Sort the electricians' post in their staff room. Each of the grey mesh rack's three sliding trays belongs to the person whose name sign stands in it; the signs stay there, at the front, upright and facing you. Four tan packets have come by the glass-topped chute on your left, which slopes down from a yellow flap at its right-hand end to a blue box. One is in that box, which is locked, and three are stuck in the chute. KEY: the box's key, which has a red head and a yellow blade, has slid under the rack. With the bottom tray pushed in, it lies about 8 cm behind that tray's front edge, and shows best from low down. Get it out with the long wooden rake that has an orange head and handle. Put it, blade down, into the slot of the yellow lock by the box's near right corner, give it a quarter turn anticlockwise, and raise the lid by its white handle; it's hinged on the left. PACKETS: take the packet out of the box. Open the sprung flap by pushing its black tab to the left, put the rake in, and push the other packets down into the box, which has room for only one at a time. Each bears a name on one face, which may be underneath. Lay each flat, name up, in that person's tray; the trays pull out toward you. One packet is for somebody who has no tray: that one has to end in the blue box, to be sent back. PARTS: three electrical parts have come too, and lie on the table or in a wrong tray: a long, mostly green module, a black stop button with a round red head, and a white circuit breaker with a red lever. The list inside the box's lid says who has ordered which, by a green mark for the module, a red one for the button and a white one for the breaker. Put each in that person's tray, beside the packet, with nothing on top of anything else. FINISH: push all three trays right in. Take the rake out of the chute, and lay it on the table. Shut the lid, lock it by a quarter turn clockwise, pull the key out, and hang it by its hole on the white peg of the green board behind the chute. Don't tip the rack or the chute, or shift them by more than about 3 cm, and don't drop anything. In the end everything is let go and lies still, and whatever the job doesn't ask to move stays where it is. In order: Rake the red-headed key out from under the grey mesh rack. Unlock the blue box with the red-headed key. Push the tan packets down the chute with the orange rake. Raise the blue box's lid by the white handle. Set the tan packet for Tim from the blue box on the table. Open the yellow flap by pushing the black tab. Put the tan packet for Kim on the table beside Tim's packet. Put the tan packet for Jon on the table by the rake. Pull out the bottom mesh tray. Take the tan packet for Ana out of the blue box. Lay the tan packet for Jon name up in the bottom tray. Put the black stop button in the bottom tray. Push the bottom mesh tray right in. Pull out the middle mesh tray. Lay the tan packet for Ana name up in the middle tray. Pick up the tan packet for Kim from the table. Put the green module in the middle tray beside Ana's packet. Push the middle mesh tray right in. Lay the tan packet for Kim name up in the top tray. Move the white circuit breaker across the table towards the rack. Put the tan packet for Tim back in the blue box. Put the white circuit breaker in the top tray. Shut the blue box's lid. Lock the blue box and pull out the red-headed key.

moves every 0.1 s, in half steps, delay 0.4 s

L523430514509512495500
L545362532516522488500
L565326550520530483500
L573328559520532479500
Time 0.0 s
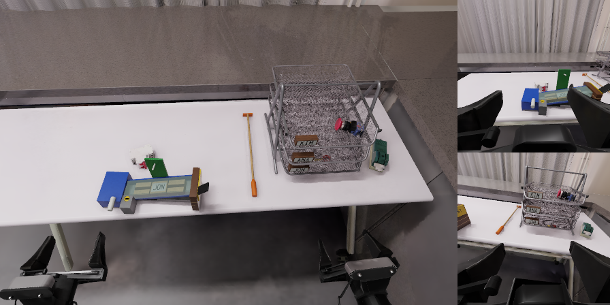C555 R563657304489523597598487514100 L417646300494505600600501506100

L579356569514532477500
L585370575512532477500
L590380581510530478460
L593386586510528478460
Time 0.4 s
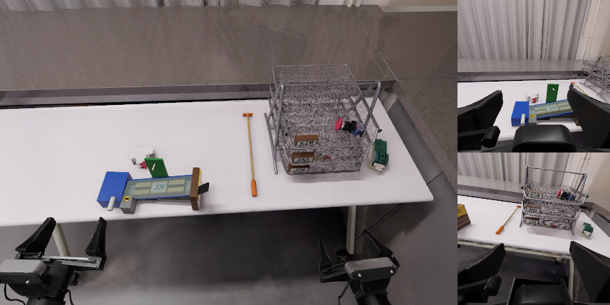C555 R563657304489523597598487514100 L425626306508500600600495492100

L598398590510522478464
L601408596512520477484
L602424600511512479494
L601436603509506480500
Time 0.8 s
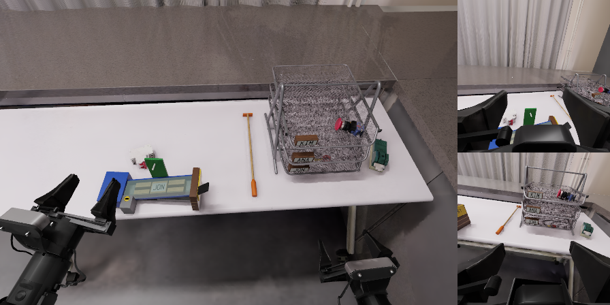C555 R563657304489523597598487514100 L439609320525496597596485475066

L603456599507500484500
L602468597505496485500
L603492587503492489500
L604508577500490493500
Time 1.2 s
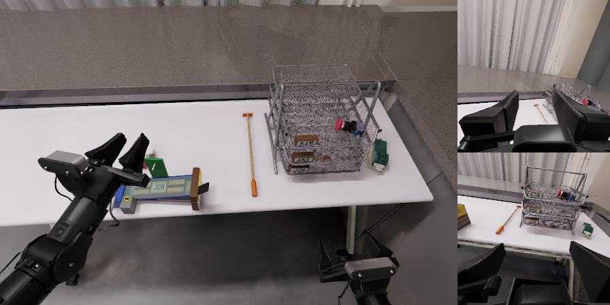C555 R563657304489523597598487514100 L457603338533495594591476467050

L605524563500488496500
L603532552497488499500
L599542537497488502500
L597546526496488505500
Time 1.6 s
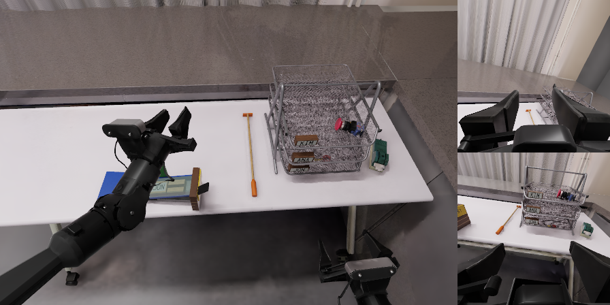C555 R563657304489523597598487514100 L476609356529499596591469472050

L593552512495488508500
L592554501494490510500
L587556490493492511500
L583554483493494511500
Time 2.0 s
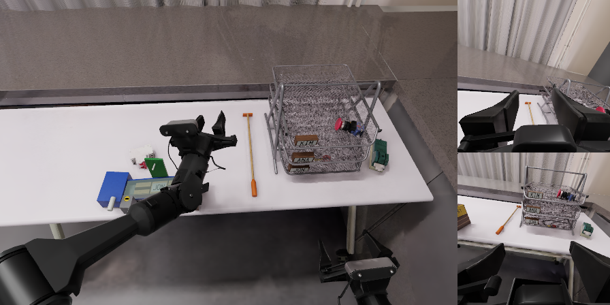C555 R563657304489523597598487514100 L493628366520509598594471483050

L580556473493496511500
L578556467492496514500
L572552461492498514500
L568544457492500514500
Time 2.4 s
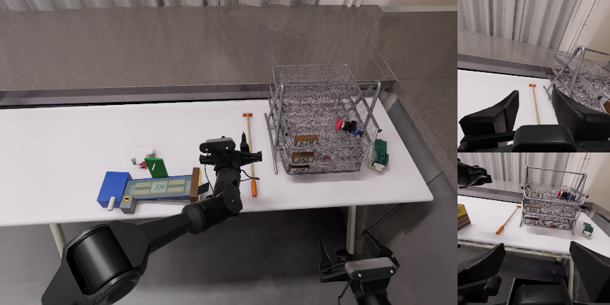C555 R563657304489523597598487514100 L506652367509522597598480496050

L558538456491502512500
L551536456491504512500
L544494472499506505500
L538452489505510497500
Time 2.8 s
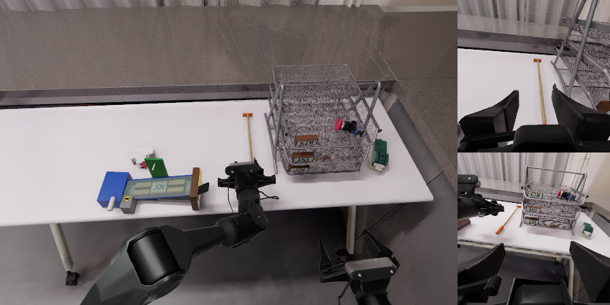C555 R563657304489523597598487514100 L513676361498534594600495504050

L537418504512512488500
L536416506511512487500
L536416506511512487500
L536416506512512488500
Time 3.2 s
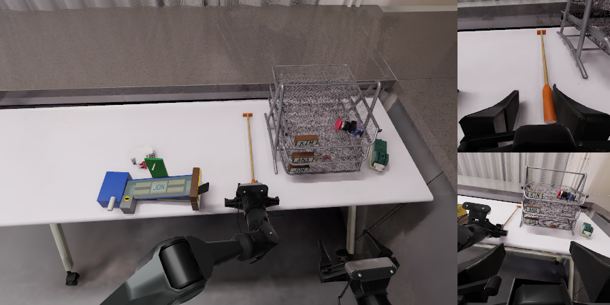C555 R563657304489523597598487514100 L515691354490541591600506508050

L534420506512512488500
L528434504508510490500
L520458502505506492500
L509482499
L504494500
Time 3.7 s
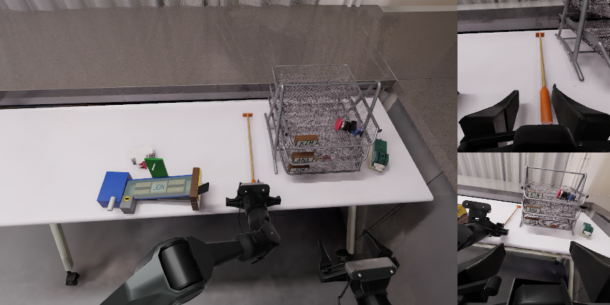C555 R563657304489523597598487514100 L517686355493539592600504506050

hold
hold
hold
L501520506495500499488
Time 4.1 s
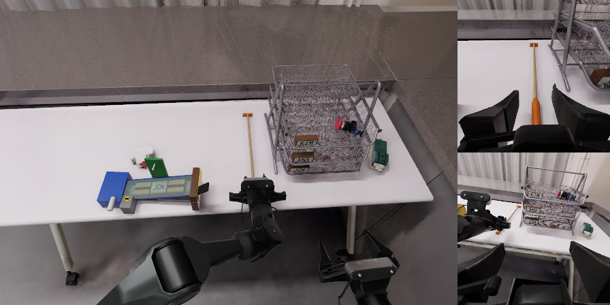C555 R563657304489523597598487514100 L519681355497537593600501503050

L504540514489500497488
L502556515487500498493
L496570512485498502500
L489568509489496504500
L489560504493496504500
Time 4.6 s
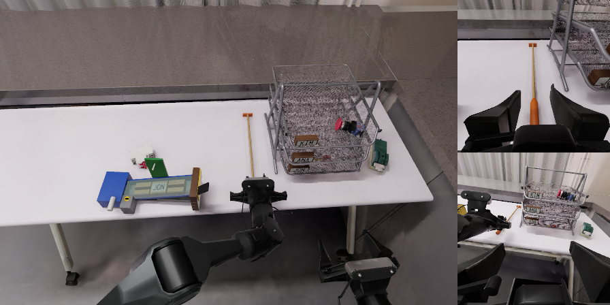C555 R563657304489523597598487514100 L521681355499538592600499502039

L488542503
L489528502
L490516503
L492514502
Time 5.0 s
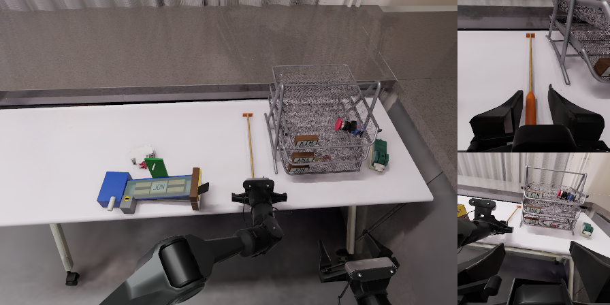C555 R563657304489523597598487514100 L521689357498543590600500502038

L492514502
L492512502
L495508503499498498462
L497504502499500498462
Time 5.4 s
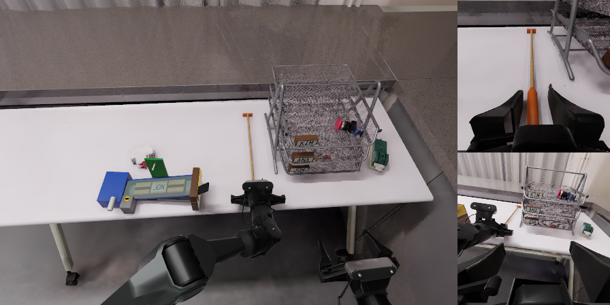C555 R563657304489523597598487514100 L521691357498543590600501502038

L498502501500500500477
L497502499498500501485
L497502499498500501485
L497502499498500501485
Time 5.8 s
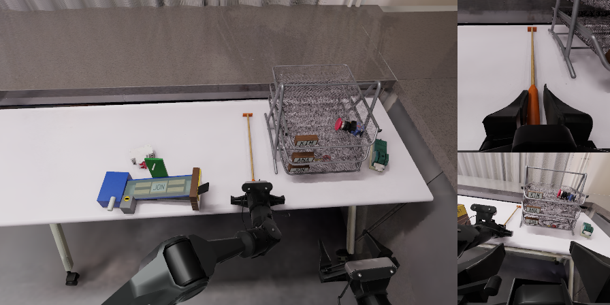C555 R563657304489523597598487514100 L520693357497544590600500503015

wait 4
L486448480505502497490
L470398462513504495490
L455400448510510494490
L457420440509516492490
L449452430504520495490
L445470423501522497490
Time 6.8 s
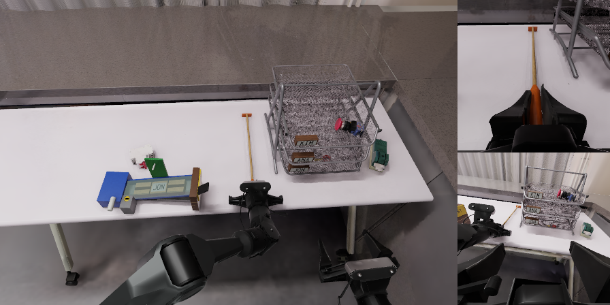C555 R563657304489523597598487514100 L517689354497544590600501502015

L443472415498526497490
L438470411500526496490
L436476405501528497490
L436482401499530498490
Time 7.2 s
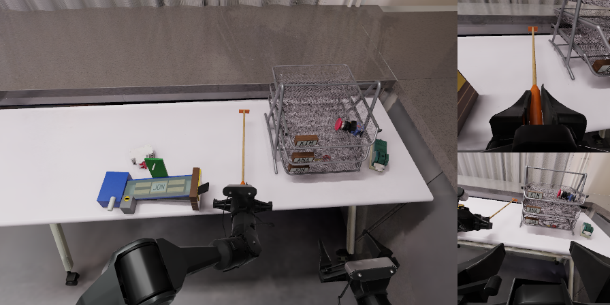C555 R563657304489523597598487514100 L507678343508543590600499492015

L441488398499532498490
L445492396500534500490
L448494394502534499490
L453496393502536499490
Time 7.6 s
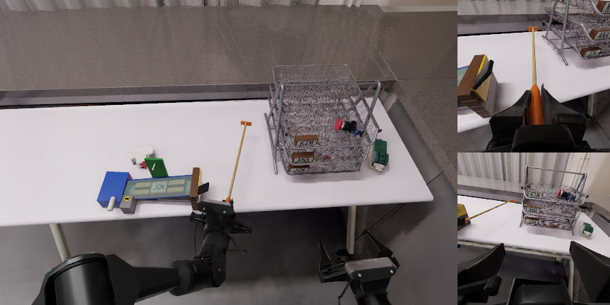C555 R563657304489523597598487514100 L496673327524545586597497475015

L460512394500536504490
L467532394498538513490
L512546414499540514490
L554552435501540513490
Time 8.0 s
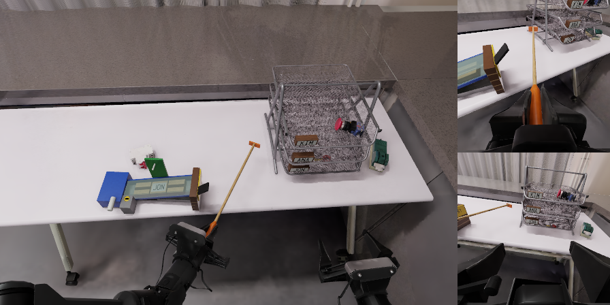C555 R563657304489523597598487514100 L486670308543546578589496454015

L595546483503530505490
L613540521505518501490
L619528550508508493490
L609522561508504490490
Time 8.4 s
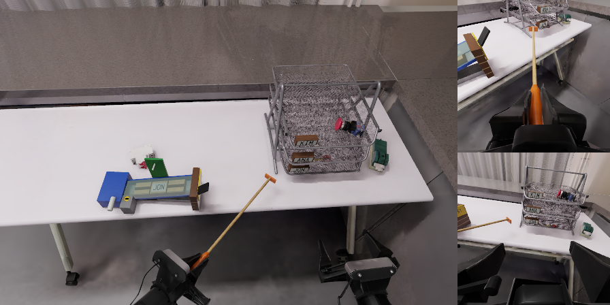C555 R563657304489523597598487514100 L486675292558550564574499433015

L585526561507500491490
L567530558503498493490
L545534552502496496490
L530538547501494497490
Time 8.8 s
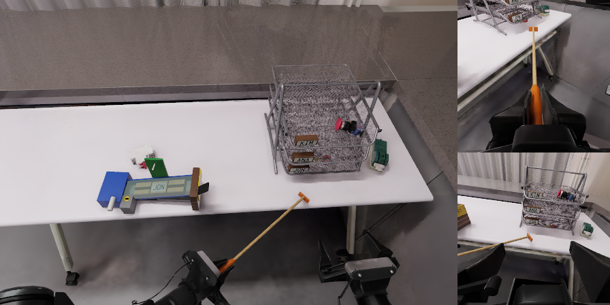C555 R563657304489523597598487514100 L503681294565551557565501424015

L514538536501492497490
L507536528501492495490
L502538522501492495490
L500538519500492496490
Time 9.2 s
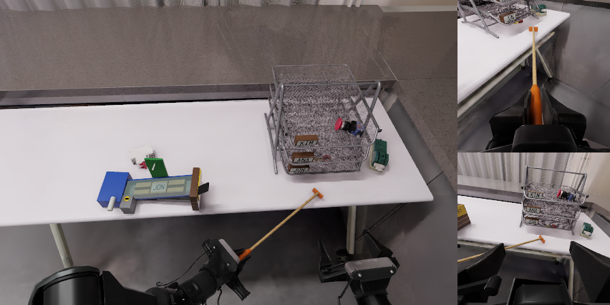C555 R563657304489523597598487514100 L511686301566551555563502423015

L499528517498492497490
L498520515499490498490
L497516514499490498490
L497516514499490498490
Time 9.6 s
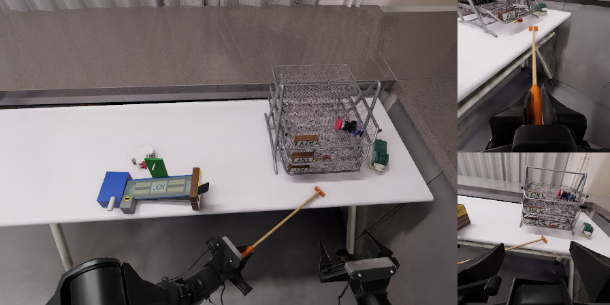C555 R563657304489523597598487514100 L513689303568549555563501422016

L497516514499490498490
L497516514499490498490
L497516514499490498490
L497516514499490498490
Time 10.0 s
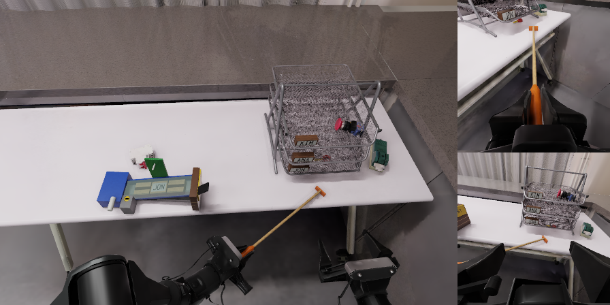C555 R563657304489523597598487514100 L513689303568548555563501422016

L494514510500492500490
L495510508498494501490
L496504505
hold
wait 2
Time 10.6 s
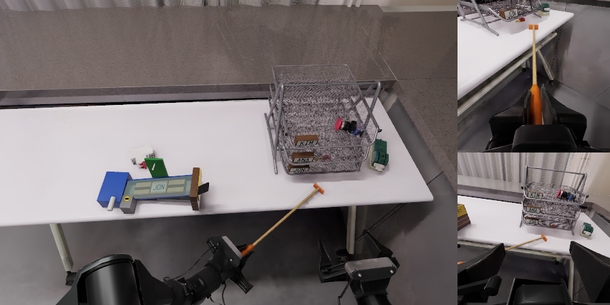C555 R563657304489523597598487514100 L513691305566548557565501424015

hold
L507482503501500497490
L516464507501500495490
L517458509
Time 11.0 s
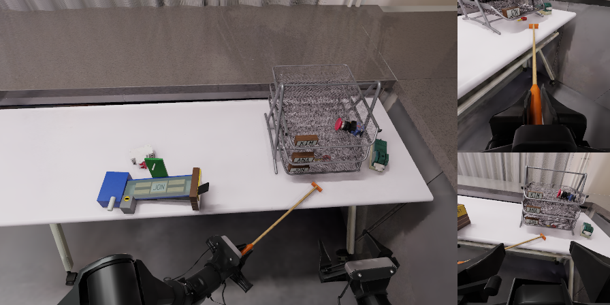C555 R563657304489523597598487514100 L512691305566548558566501425015

L517458509501500497490
L512470509503500501490
L510480508502502503490
L509484507
L507486503
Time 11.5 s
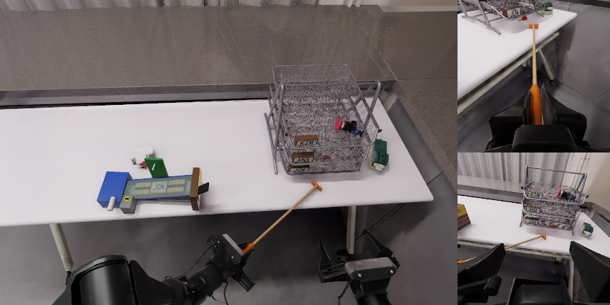C555 R563657304489523597598487514100 L513690305565550557567499425016

L505486501
L503488501
L503488501
L503488501
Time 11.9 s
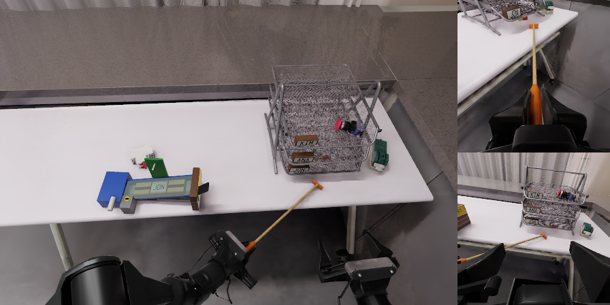C555 R563657304489523597598487514100 L514688306564552557567499426016

L503488501
L504490500
L503492501
L504492502
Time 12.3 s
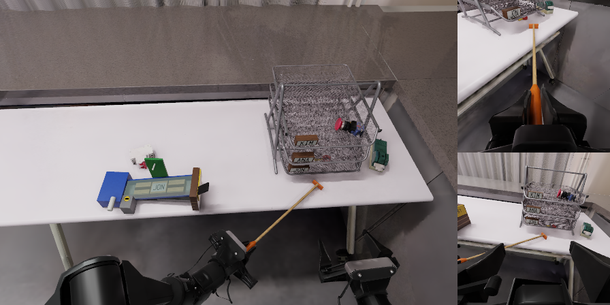C555 R563657304489523597598487514100 L514688306564552557567500426016

L504492502
L503492501
L503494501
L503496501
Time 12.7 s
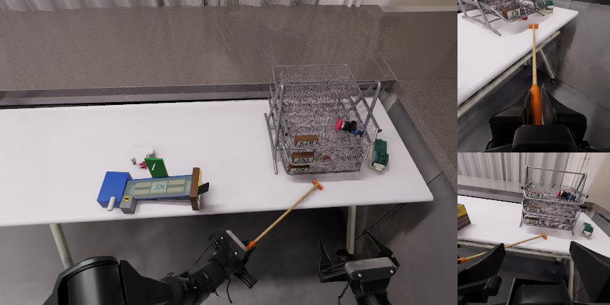C555 R563657304489523597598487514100 L514688306564552557567500425016

L503496501
hold
hold
hold
hold
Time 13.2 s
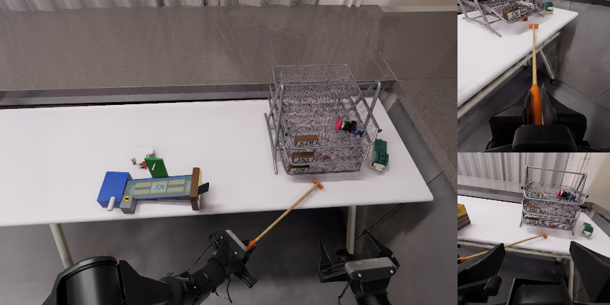C555 R563657304489523597598487514100 L514687306564551557567500425016

hold
L519496512
L536494525501500497490
L543496533
L538506533
L536508532
L536508532
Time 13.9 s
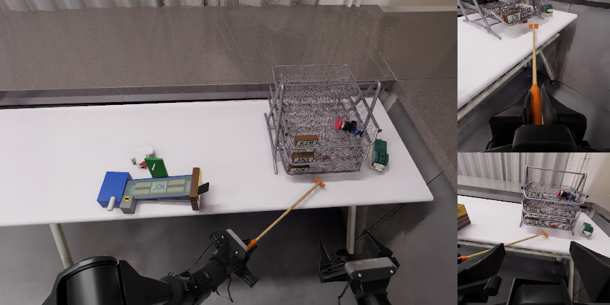C555 R563657304489523597598487514100 L517685308565549558566500425016

L535508531
L535508531
L536506530
L536506530
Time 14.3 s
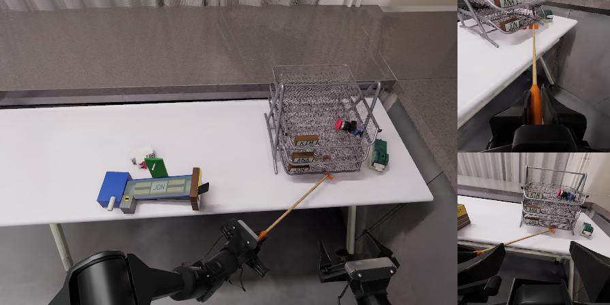C555 R563657304489523597598487514100 L524685313565549558567499425015

L536504530
L535504531499500503490
L535502531
L535500531
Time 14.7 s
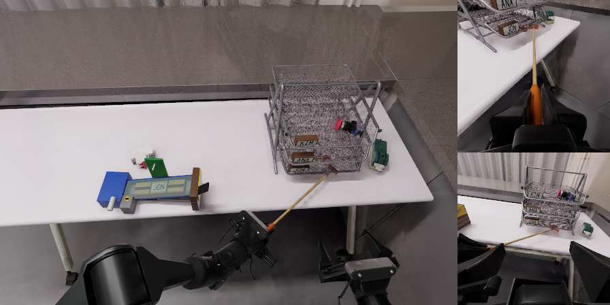C555 R563657304489523597598487514100 L530686319565549558567499425015

L532500530
L529498529
L525498527
L523496523
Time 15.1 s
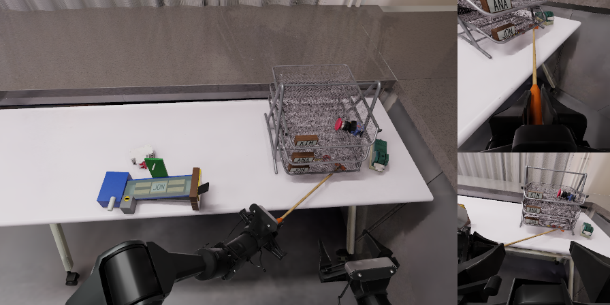C555 R563657304489523597598487514100 L536686323566549557565501424016

L518496519
L515496517
L510494513
L507492508
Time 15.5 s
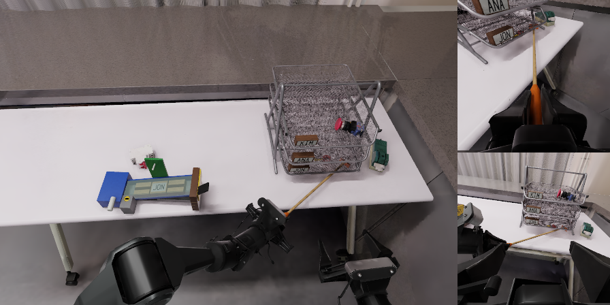C555 R563657304489523597598487514100 L540687327565550557566501425016

L504490502
L502490503
L502490503
L502490503
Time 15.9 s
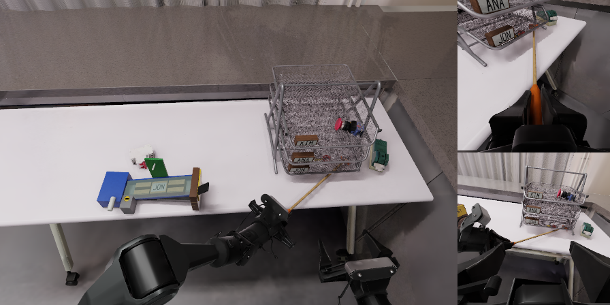C555 R563657304489523597598487514100 L542688329565550557566501425016

L501490502
L501490502
L501490502
L503490501
L503490501
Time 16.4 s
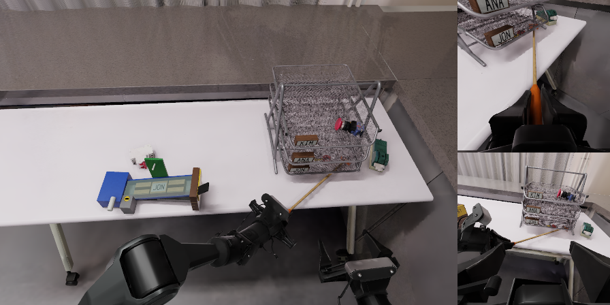C555 R563657304489523597598487514100 L542688329565551557566501425016

L501492502
L500496500
hold
hold
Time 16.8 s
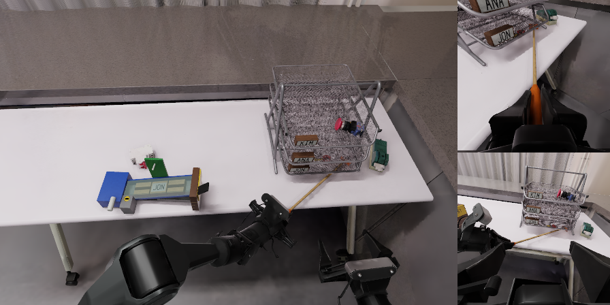C555 R563657304489523597598487514100 L542688329565551557566500425016

hold
L491498508
L482498513
L475500517
L474506518
L475510517
L475510517
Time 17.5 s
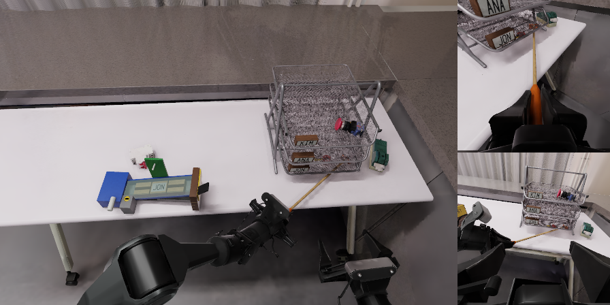C555 R563657304489523597598487514100 L542686330565550557566500425016

L483508510
L492506502
L496502498
L500502496
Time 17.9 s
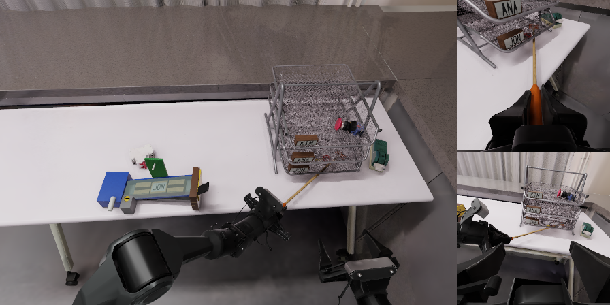C555 R563657304489523597598487514100 L537686334564550558567500425016

L500504496
L498504497
L498504497
L498504497
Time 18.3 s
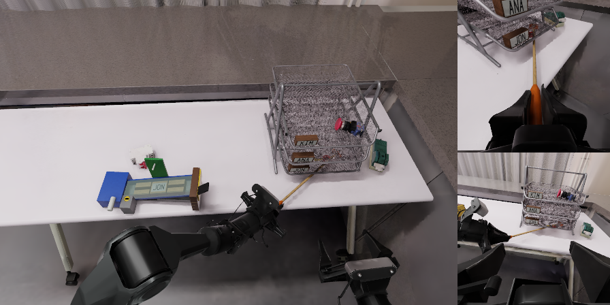C555 R563657304489523597598487514100 L536686336564550558567500425016

hold
hold
hold
hold
L502504499499500503490
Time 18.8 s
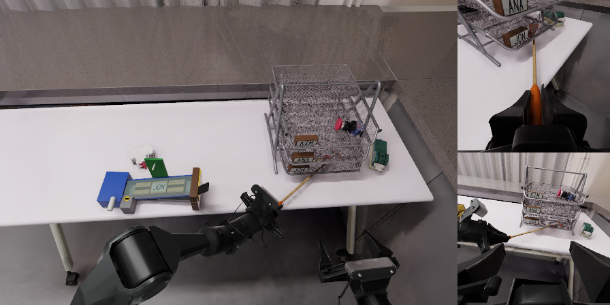C555 R563657304489523597598487514100 L536687335565550557567500425016

L503506501
L503508501498500504490
L504510500496500505490
L503512501496500505490
L502512499496500505490
L495508499
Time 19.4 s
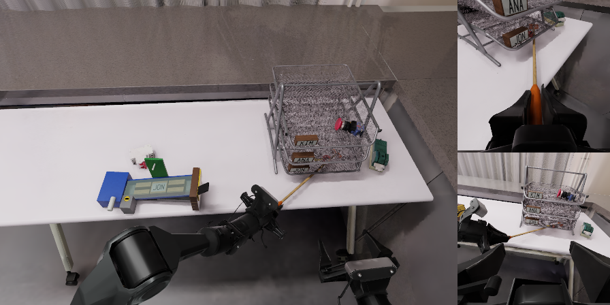C555 R563657304489523597598487514100 L536687335564550557566500425016

L488506500
L483504499498500504490
L477504500
L470504497496500505490
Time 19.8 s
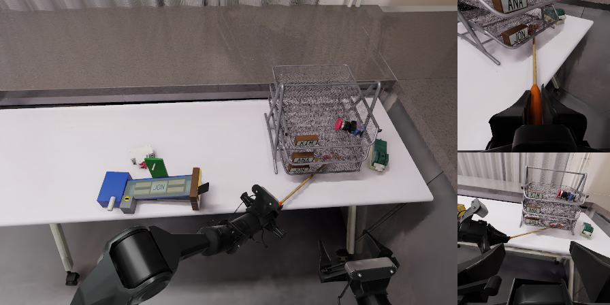C555 R563657304489523597598487514100 L536688335564552557566500425016

L465504495496500505490
L459506490
L456508484
L455510483
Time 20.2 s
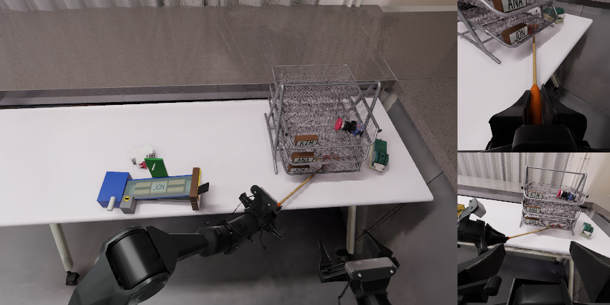C555 R563657304489523597598487514100 L534687334564553556566500425016

L456512484497500502490
L456512484
L457514486496500505490
L458514483
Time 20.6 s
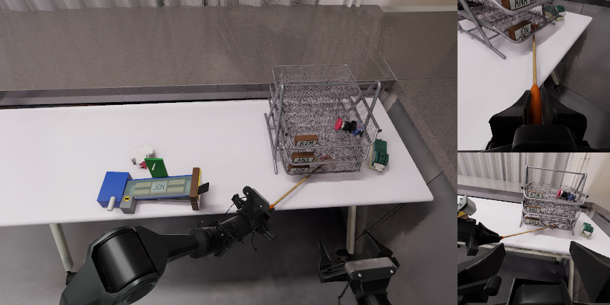C555 R563657304489523597598487514100 L528686332563554555565501424015

L458516483
L455516483
L456518484
L456518484496500505490
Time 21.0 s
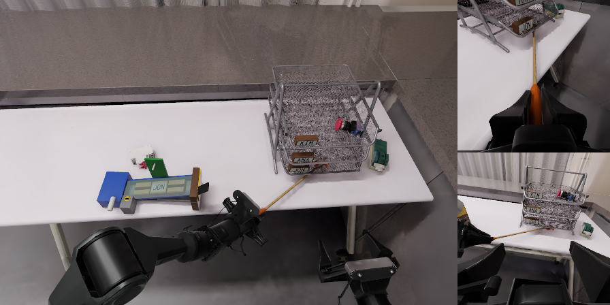C555 R563657304489523597598487514100 L522686329564554555565501424015

L456518484496500505490
L455518483496500505490
L455520483496500505490
L455522483496498505490
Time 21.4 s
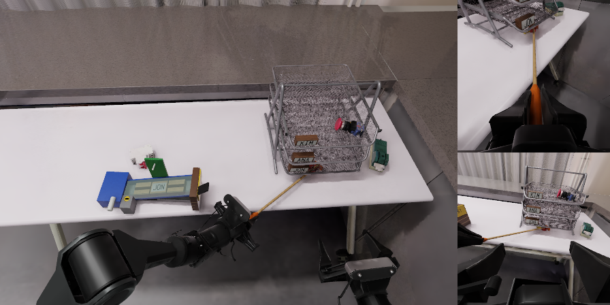C555 R563657304489523597598487514100 L516686326564554554564501424015

L455522483496498505490
L452522482494498506490
L452524482494498506490
L452524482494498506490
